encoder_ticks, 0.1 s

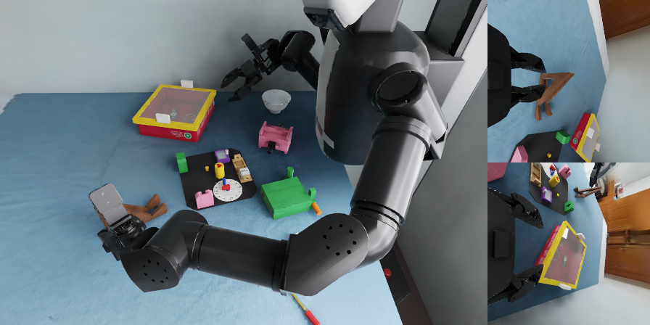R joints 18 -8 -27 -154 17 69 59, 384 -328 114, 80 23 -56, 30 -95 3, 92. L joints 125 125 126 -77 50 28 -36, 636 249 84, 54 -63 -57, -75 -66 2, 30. Camera 315 703 724, -1 -73 -68, -100 1 0
2254,1960,1739,294,2241,2837,2721,92,3469,3473,3480,1170,2618,2362,1637,30

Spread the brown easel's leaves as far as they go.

2254,1960,1739,294,2241,2837,2721,92,3469,3446,3493,1110,2649,2409,1677,30
